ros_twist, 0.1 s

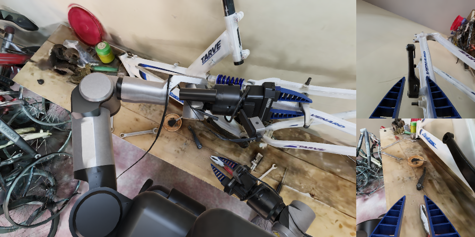R 260 -19 96, 28 85 -46, 94 -33 -3, 36. L 443 -106 389, 28 -94 21, -32 -29 -90, 41. Camera 148 96 809, 27 14 -95, 46 -89 0

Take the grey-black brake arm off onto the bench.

right_twist: {linear: {x: -0.013, y: -0.122, z: 0.052}, angular: {x: 0.14, y: -0.08, z: 0.33}}
right_gripper: {position: 0.037}
left_twist: {linear: {x: -0.004, y: -0.005, z: -0.001}, angular: {x: 0.00, y: 0.00, z: 0.00}}
left_gripper: {position: 0.040}
